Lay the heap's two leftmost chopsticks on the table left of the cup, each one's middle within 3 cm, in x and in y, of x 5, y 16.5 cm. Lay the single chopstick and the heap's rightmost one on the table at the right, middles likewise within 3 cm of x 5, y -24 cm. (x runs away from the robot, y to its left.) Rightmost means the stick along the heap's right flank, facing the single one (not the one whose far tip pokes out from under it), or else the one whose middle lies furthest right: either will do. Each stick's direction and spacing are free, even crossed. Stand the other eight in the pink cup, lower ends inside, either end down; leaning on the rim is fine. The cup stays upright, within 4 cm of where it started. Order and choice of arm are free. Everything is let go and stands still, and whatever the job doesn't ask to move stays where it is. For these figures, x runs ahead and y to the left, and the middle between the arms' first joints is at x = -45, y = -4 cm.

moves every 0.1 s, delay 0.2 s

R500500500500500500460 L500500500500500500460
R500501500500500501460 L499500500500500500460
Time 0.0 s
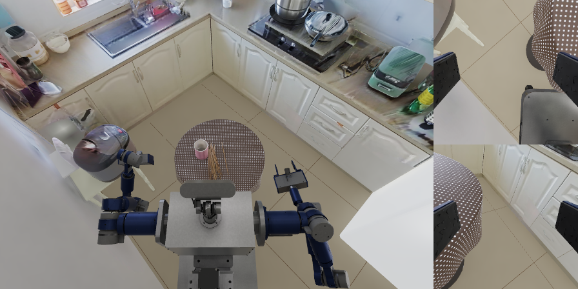C560 R590803399498539592596475513086e607782258 L393799400500595532600498504086e387786340

R500501500500500501460 L499500500500500500460
R500500500500501501473 L500500500500500500472
R500500500500501501490 L499500500500500500489
hold
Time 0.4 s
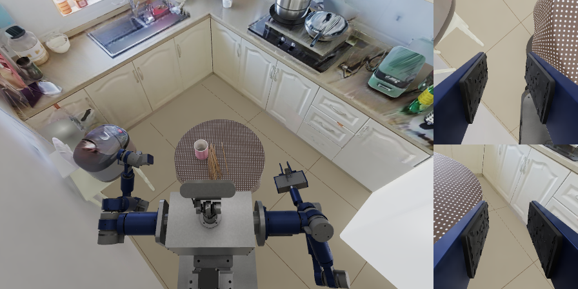C560 R590803399498539592596475513027e608782258 L393799400500595532600498505026e387786340

hold
hold
hold
hold
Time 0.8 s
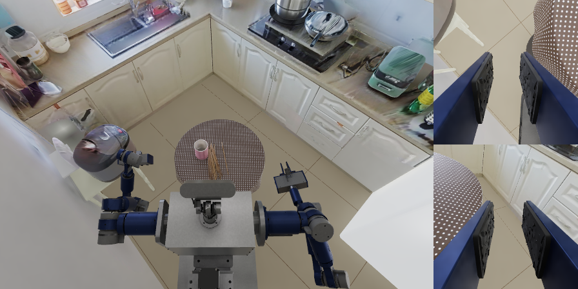C560 R590803399498539592596475513024e607782258 L393799400500595532600498505023e389786339

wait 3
L506505500499500500500e504502499
L522519499495499498500e514505497
L542535496490497496500e528508494
L562547491486497496500e541509491
L580554484484498497500e551508487
L592552477485499499500e557505484
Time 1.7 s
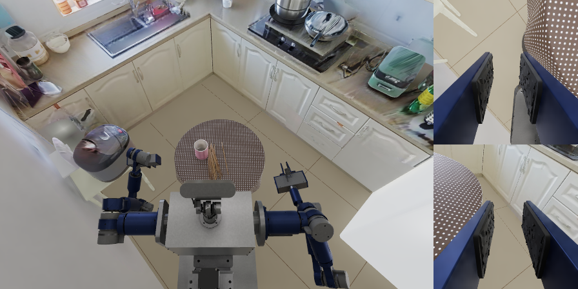C560 R590803399498539592596475513024e607782258 L409812399503598519599495509023e399788337

L598546470487500500500e560500482
L598536467491501502500e559495481
L596523467495502502500e557490482
L587510471498503501500e551486485
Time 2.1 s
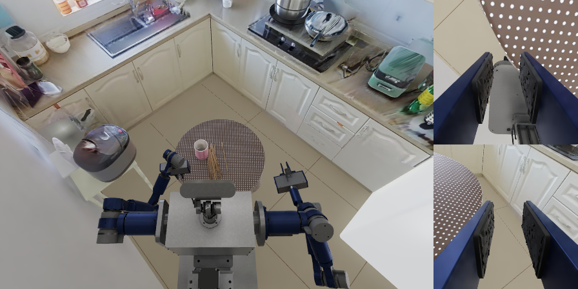C560 R590803399498539592596475513024e607782258 L450832387503600500599497511023e422788331

L571503476500503502500e542485488
L552499483502502502500e531487491
L531497490e518492494
L512498497e507496498
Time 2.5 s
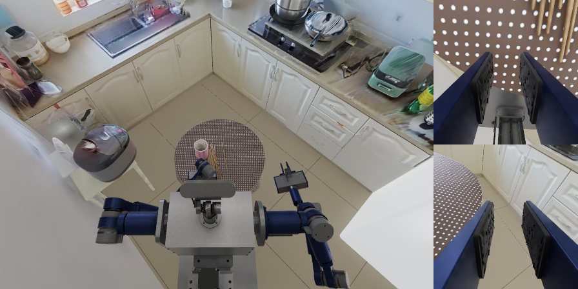C560 R590803399498539592596475513024e607782258 L481835377500600500600500507023e439784326

L502500499
hold
hold
hold
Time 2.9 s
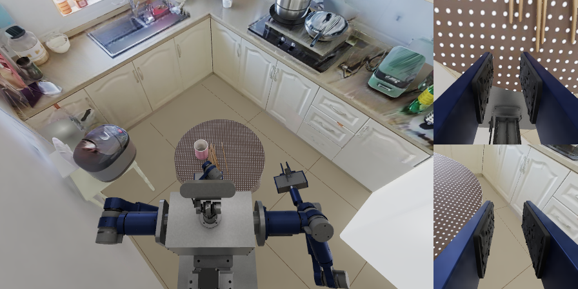C560 R590803399498539592596475513024e607782258 L484835376500600500600500507023e442783325

hold
L500509505e497501503
L498527514e493502507
L496530515e492502507
L498515507e496501503
L499503501
hold
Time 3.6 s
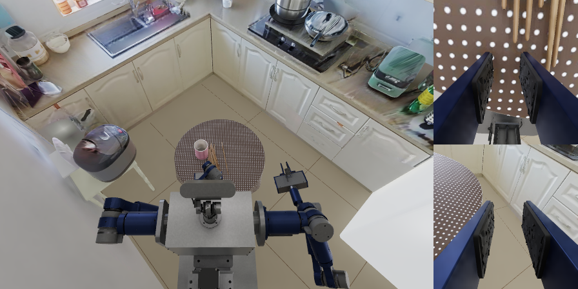C560 R590803399498539592596475513024e607782258 L483844380499600500600501507023e441783326

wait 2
L501500501
L502501503
L501501507
L500500510
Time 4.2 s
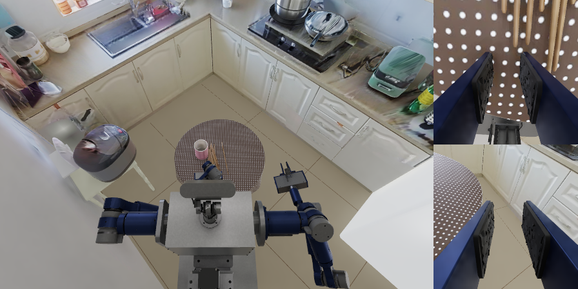C560 R590803399498539592596475513024e607782258 L483844381499600500600501507023e441783327

L500499511
L500499510
L500500509
L500500507
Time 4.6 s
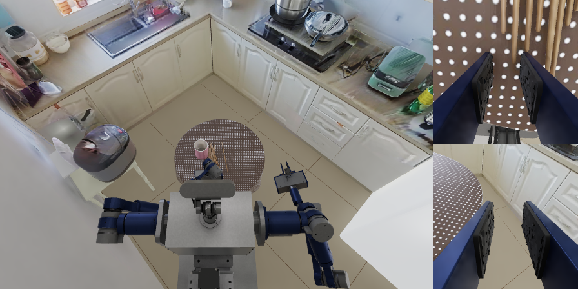C560 R590803399498539592596475513024e607782258 L483844385499600500600501507023e441781330

L499500505
L500499505
L500500506
L500500506
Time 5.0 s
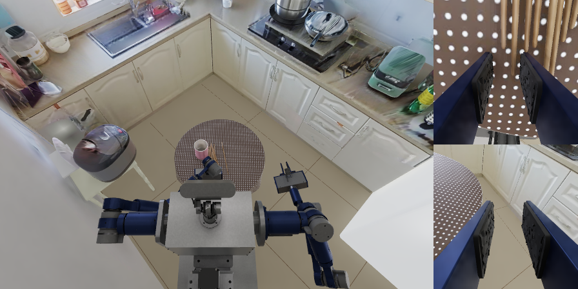C560 R590803399498539592596475513024e607782258 L483844388499600500600501507023e441780332

L500500505
L500500504
L500500504
L500499504
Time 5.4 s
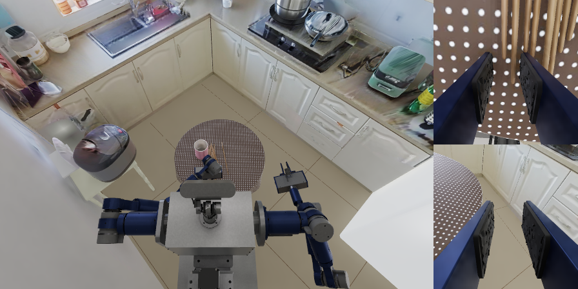C560 R590803399498539592596475513024e607782258 L483844390499600500600501507023e441779334

L500499503
L500500503
L500500503
L500500502
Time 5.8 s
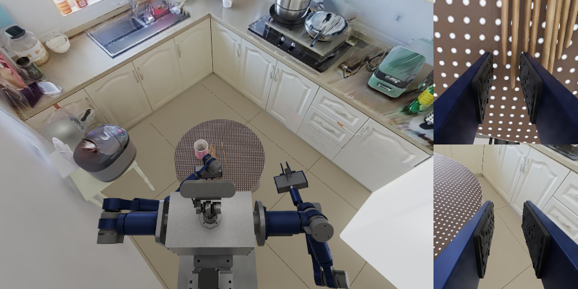C560 R590803399498539592596475513024e607782258 L483844391499600500600501507023e441779335

L500500502
L500500503
L500500503
L500500502
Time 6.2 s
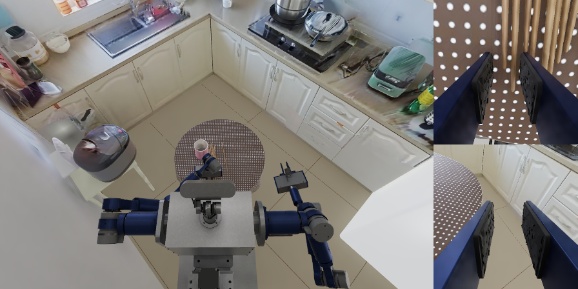C560 R590803399498539592596475513024e607782258 L483844392499600500600501507023e441778336

L500500502
L500500503
L500500503
hold
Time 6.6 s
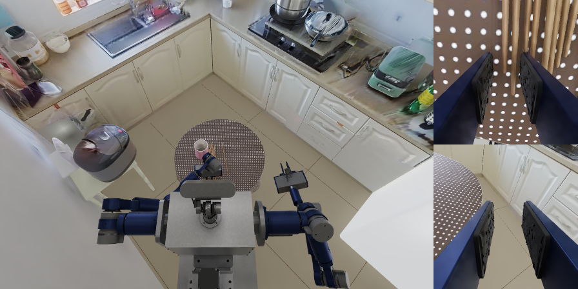C560 R590803399498539592596475513024e607782258 L482844393499600500600501507023e441778336

hold
hold
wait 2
L501502499500502500500
L503504497
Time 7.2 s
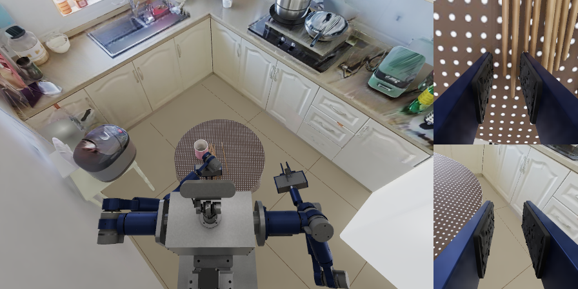C560 R590803399498539592596475513024e607782258 L482844394499600500600501507023e441778337

L502502498500501500477
L500500500500501500477
L500501500500500500494
L500500500500500500495
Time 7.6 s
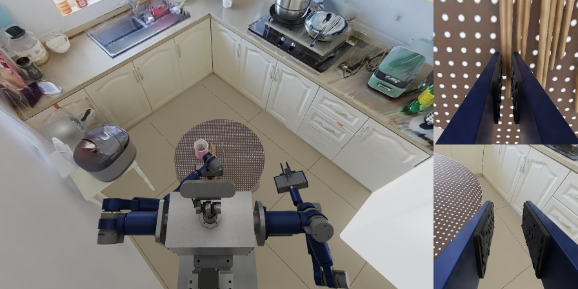C560 R590803399498539592596475513024e607782258 L483845393500600501600500505006e441778337

L500500500500500500495
L500494500
L500488500502500500495
L500469501510501501495
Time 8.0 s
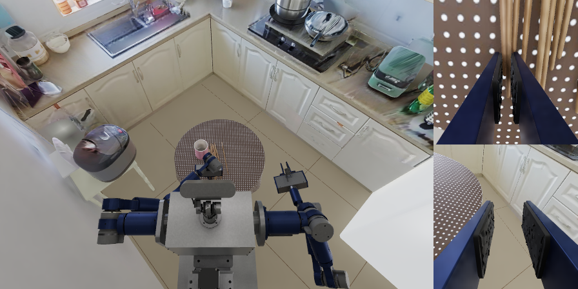C560 R590803399498539592596475513024e607782258 L483844393499600501600501505006e441778336

L502451501516502501495
L495456500516501500495
L487465501515499500495
L477469502510498500495
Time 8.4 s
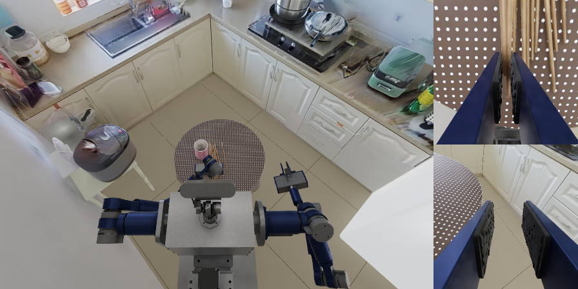C560 R590803399498539592596475513024e607782258 L484827394500598520600500502006e441781332

L472470503507499501495
L469471504504500500495e495503500
L466473504e498500503
L465475503
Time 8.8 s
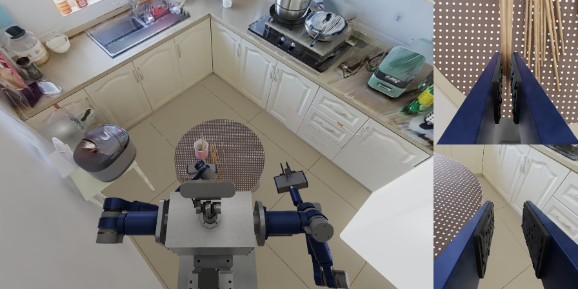C560 R590803399498539592596475513024e607782258 L472814395499595531600500503006e436784330

L465475503
L480486503
L496496501
hold
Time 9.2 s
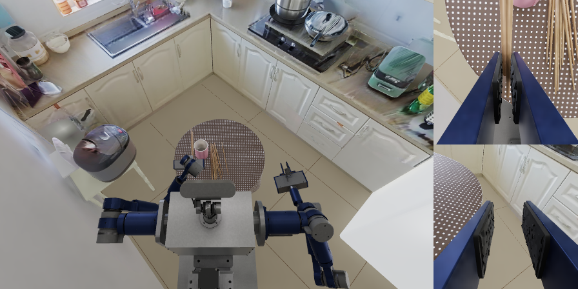C560 R590803399498539592596475513024e607782258 L459804396499595532600500505006e434784332

hold
L497509503498501501495e497500501
L490531509493502503495e489503504
L479555513487503504495e480505506
L470570512484503502495e475506507
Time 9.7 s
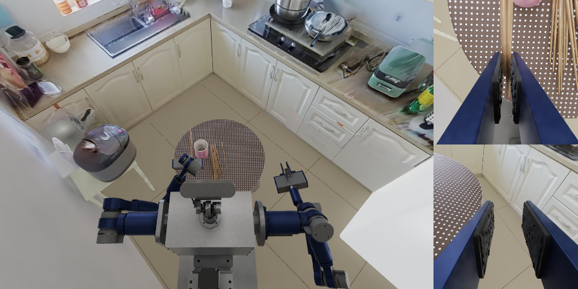C560 R590803399498539592596475513024e607782258 L457811398497596527600502503006e431785334

L466573507483500499495e473506506
L469562501485498497495e477504506
L480538499491498497495e485502504
L492514500497499498495e494501502
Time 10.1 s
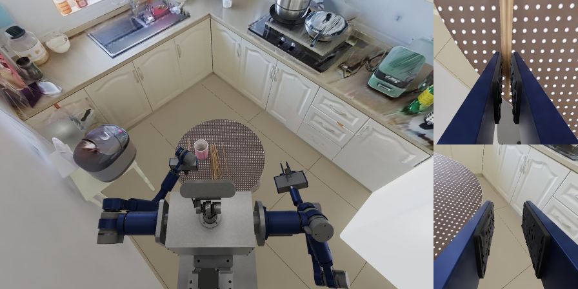C560 R590803399498539592596475513024e607782258 L444840401498600503600502500006e423786336

L498502500
hold
hold
hold
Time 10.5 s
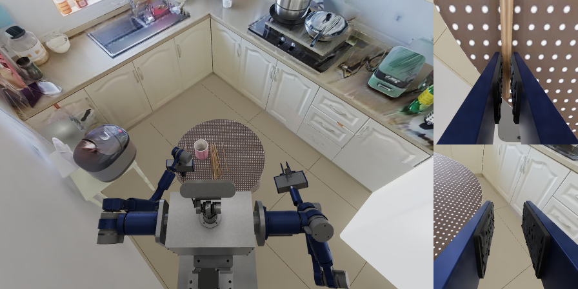C560 R590803399498539592596475513024e607782258 L442844401499600500600501501006e420787337

L500500500500500500514
L500500500500500500513
hold
hold
hold
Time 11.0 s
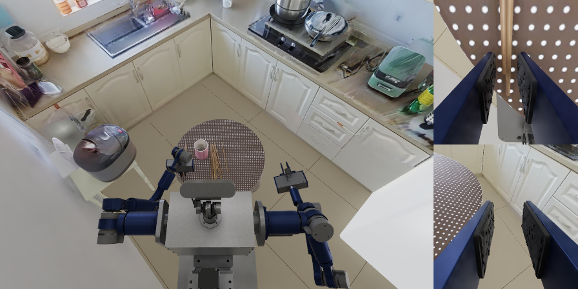C560 R590803399498539592596475513024e607782258 L442844401499600500600501501019e420787337

hold
L500492500
L500485500
L488473499506500500540
L477463496513500500540
L468464493512500500518
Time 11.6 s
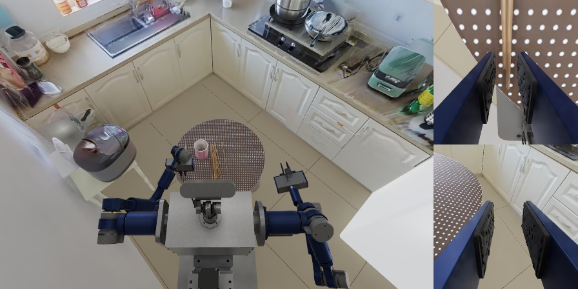C560 R590803399498539592596475513024e607782258 L441836401501600504600499500042e419788336

L462467491508500500500
L458467491507500501500
L459468492507500500500
L459469491506499500500
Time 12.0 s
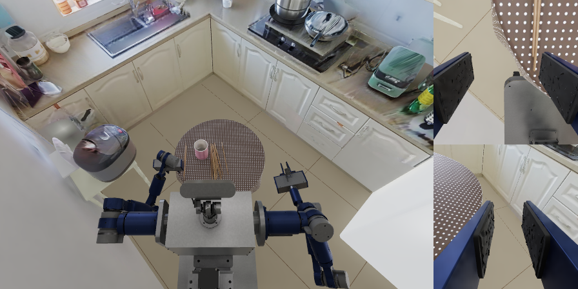C560 R590803399498539592596475513024e607782258 L425821397500598519600500500060e412791332

L458469491505499500500
L476483495
L494496499
hold
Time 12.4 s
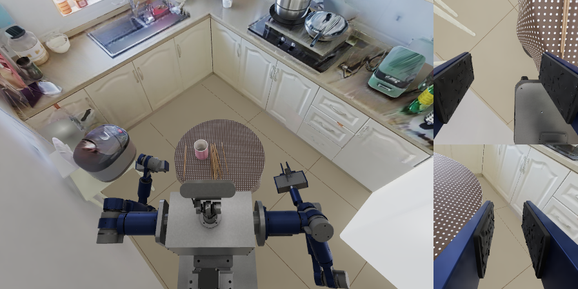C560 R590803399498539592596475513024e607782258 L409810394499597526600500502060e405791332

hold
R499502502499500501500e500502503
R496510506497501504500e498506508
R491519510495502509500e494511516
R484527515493503514500e490515523
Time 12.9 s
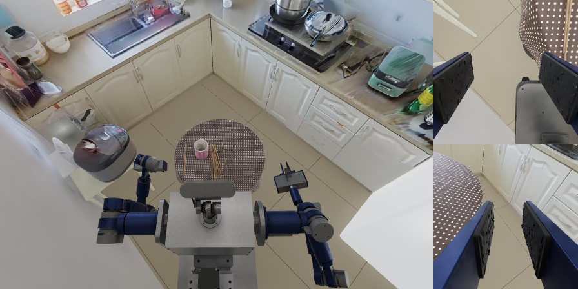C560 R589805400497541591597478513024e606784261 L409810394500597526600500502060e404791332

R473533519490503517500e487519532
R460536522488502519500e485520540
R445537523486500520500e484519546
R431533522484497520500e483517553
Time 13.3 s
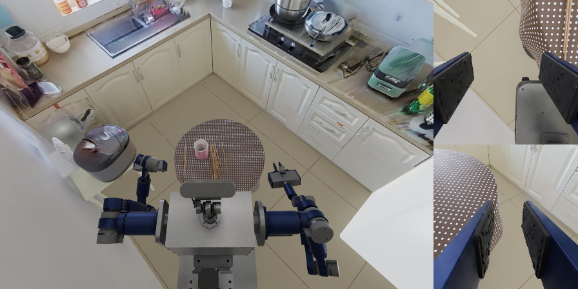C560 R578819408489553584599505510024e601790274 L409810394500597526600500502060e404791332

R420526520483495518500e481513558
R410520515482493515500e481508563
R410512507483491511500e481502565
R413507500483489505500e481496567
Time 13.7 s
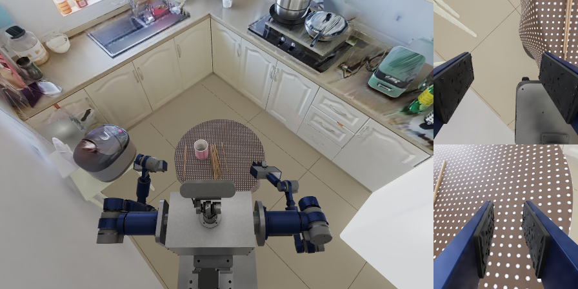C560 R544832415468568566593534509024e594796298 L409810394500597526600500502060e404791332

R423503494484489499500e481489567
R439500492486490494500e482483564
R456499490489491489500e484478560
R474498494493493485500e485475555
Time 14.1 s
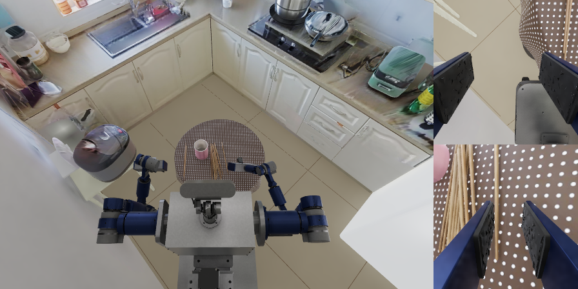C560 R512836412460582542591538514024e586792325 L409810394500597526600500502060e404791332

R490498496495495483500e486473547
R502495502498498482500e488473541
R509494506501500483500e490474534
R512493508502500486500e493478526
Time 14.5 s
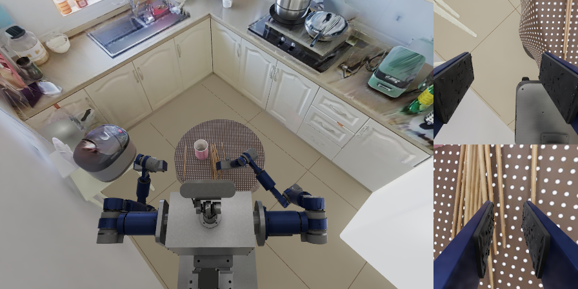C560 R506835410479593531597516517024e580782346 L409810394500597526600500502060e404791332

R512494508502501489500e495483518
R508496506501501494500e496490510
R503498503e499497503
hold
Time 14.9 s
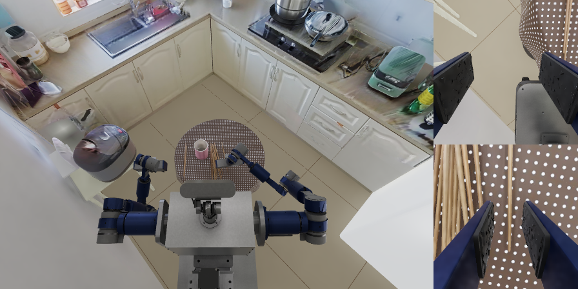C560 R510833413494594534599500516024e577775355 L409810394500597526600500502060e404791332

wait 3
R502500504499501499500e495499501
R505501513495503497500e484495503
R507505516490503496500e471490505
R505510506484502497500e464487505
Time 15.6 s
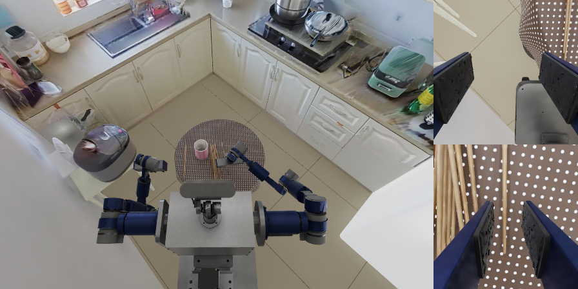C560 R512833416498595530599498514024e573773356 L409810394500597526600500502060e404791332

R498511491480500499500e463484504
R492511479481498500500e468484503
R491506482487498501500e480489501
R495503491495499501500e491495501
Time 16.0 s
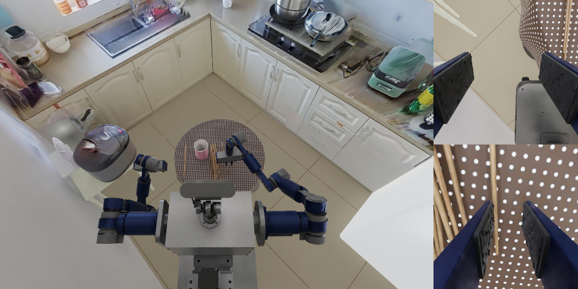C560 R512838414501600505599499515024e561768357 L409810394500597526600500502060e404791332

R499500499
hold
hold
hold
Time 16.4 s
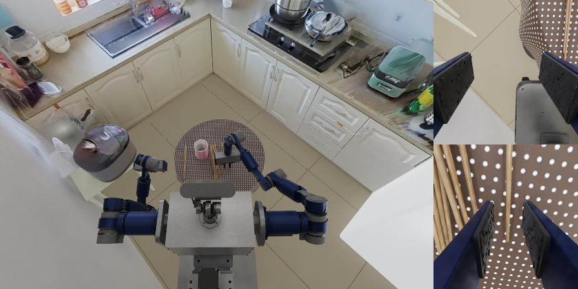C560 R510838412500600500599500517024e557766358 L409810394500597526600500502060e404791332

R500506502e498497501
R499516505500501500500e495495502
R499517505e495494502
R500508502e497496502
hold
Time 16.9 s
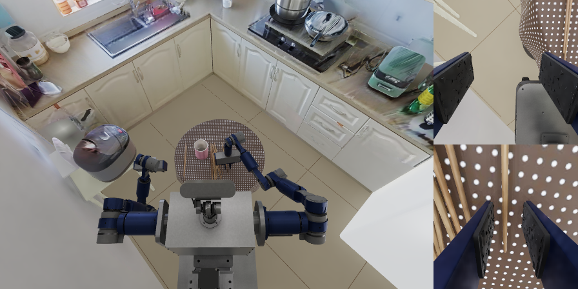C560 R511844413500600500599500515024e557765358 L409810394500597526600500502060e404791332

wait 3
R500501500
R500503500
R500502500500501500476
R500501500500501500476
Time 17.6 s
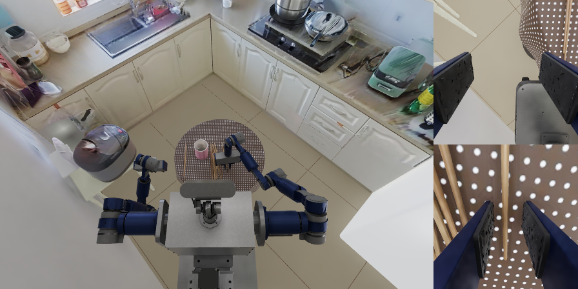C560 R511845413500600500599500515024e556765358 L409810394500597526600500502060e404791332

hold
hold
hold
hold
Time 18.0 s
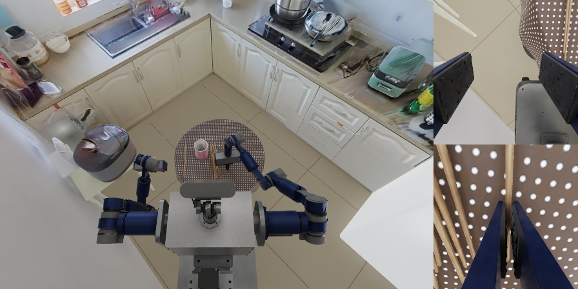C560 R511845413500600500599500515003e557765358 L409810394500597526600500502060e404791332

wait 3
R499494500
R500488500
R514481498501501500497
R528477496503503500497
R534476496504504500497
R535476496503505500497
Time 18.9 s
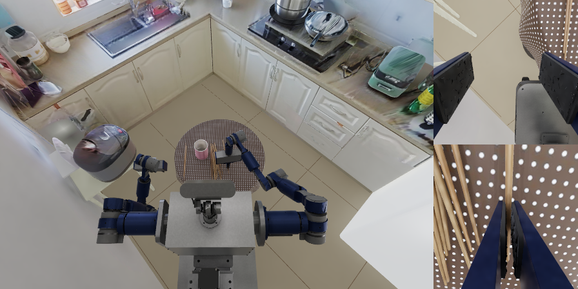C560 R516837413500600503599500513003e561768357 L409810394500597526600500502060e404791332

R520488498501503500497
R505498499
R500500499
hold
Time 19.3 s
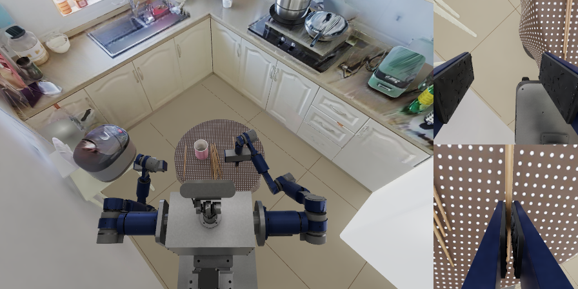C560 R525831412500600505600500508003e569773355 L409810394500597526600500502060e404791332

hold
R521514498498502500497e514508495
R562537492496507500497e541522484
R572540489496508499497e547523481
R540521493497504499497e524510490
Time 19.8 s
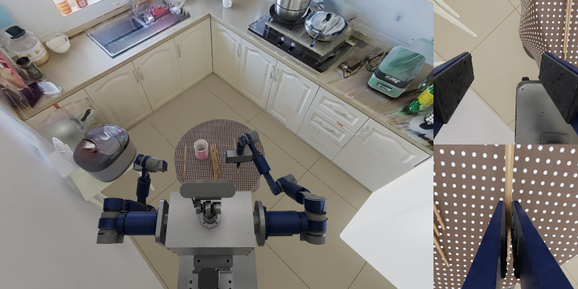C560 R535838410499600502600501504003e574776353 L409810394500597526600500502060e404791332

R508504499
hold
hold
hold
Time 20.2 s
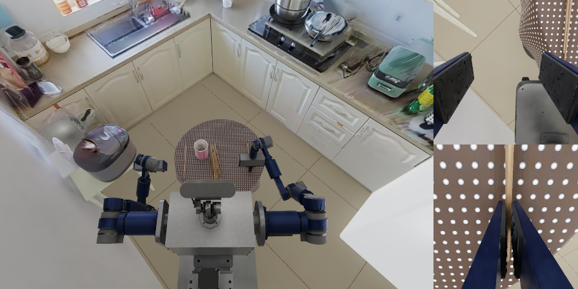C560 R546843408501600500600499500003e583780349 L409810394500597526600500502060e404791332

hold
R500500500500500500515
R500500500500500500515
R500500500500500500506
hold
